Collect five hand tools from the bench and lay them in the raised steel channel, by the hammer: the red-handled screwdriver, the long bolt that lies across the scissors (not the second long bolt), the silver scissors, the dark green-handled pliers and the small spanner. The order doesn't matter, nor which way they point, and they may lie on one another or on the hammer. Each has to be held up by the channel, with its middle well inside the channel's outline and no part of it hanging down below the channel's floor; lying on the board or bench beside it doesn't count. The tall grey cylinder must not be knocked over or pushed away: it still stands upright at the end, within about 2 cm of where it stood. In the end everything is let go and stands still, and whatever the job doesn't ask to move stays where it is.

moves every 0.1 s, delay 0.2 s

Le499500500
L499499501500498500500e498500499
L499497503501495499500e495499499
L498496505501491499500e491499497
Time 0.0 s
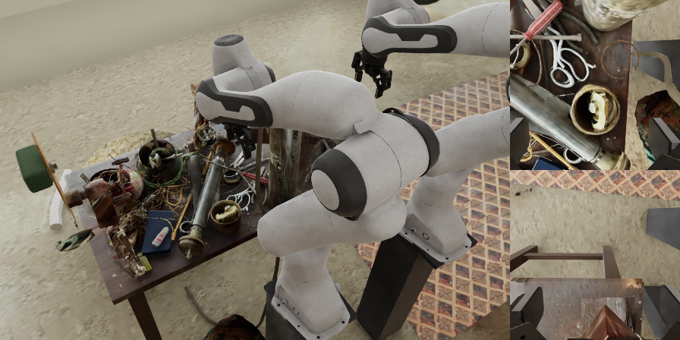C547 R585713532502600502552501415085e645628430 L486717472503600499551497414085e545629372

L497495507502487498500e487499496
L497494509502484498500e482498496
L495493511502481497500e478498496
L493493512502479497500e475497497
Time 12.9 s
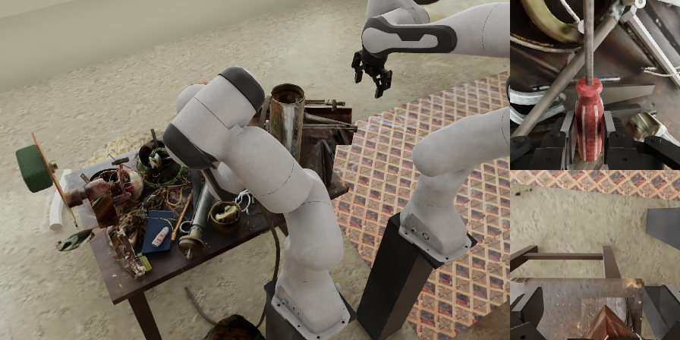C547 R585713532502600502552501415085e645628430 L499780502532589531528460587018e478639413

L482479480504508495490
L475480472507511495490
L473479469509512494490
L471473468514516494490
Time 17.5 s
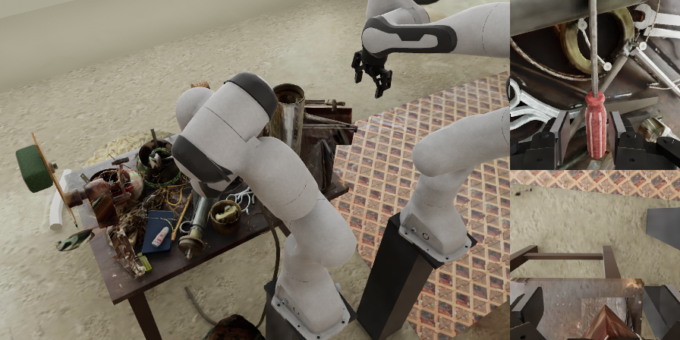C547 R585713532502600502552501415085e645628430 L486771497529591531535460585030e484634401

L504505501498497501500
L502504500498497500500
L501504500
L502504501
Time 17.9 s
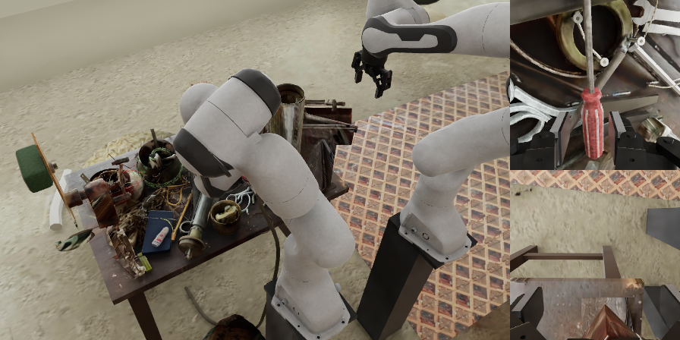C547 R585713532502600502552501415085e645628430 L488772497527591530535461585030e485633403

L502504501
L502503501
L502502502
hold
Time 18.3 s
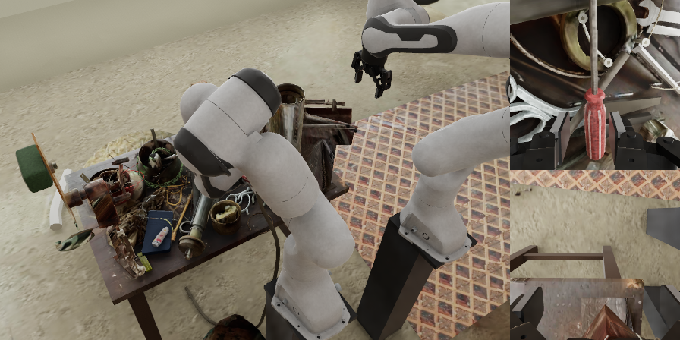C547 R585713532502600502552501415085e645628430 L488773497527591530533462586030e485633404

hold
hold
L498499500
hold
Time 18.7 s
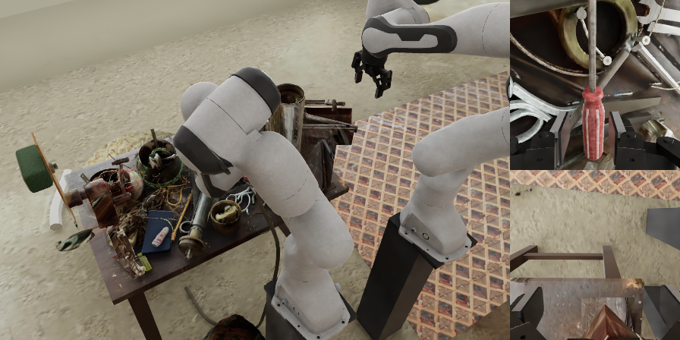C547 R585713532502600502552501415085e645628430 L489773497527592530532462587030e485633405

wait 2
L503499502
L507499504501500499500
L507500504
L507502505
L507503504
L506504503
L505505503
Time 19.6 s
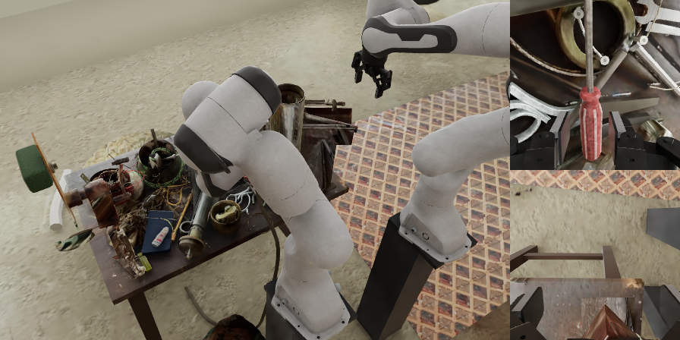C547 R585713532502600502552501415085e645628430 L489773498527592530532462587030e485633405

L504505503
L504506503
L504507504
L504507505
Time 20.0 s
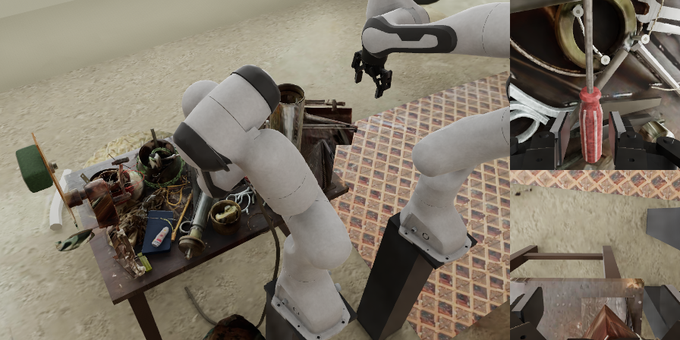C547 R585713532502600502552501415085e645628430 L489774498526592530533463587030e485633407

L504506505
L505506506
L505505506
L506505506
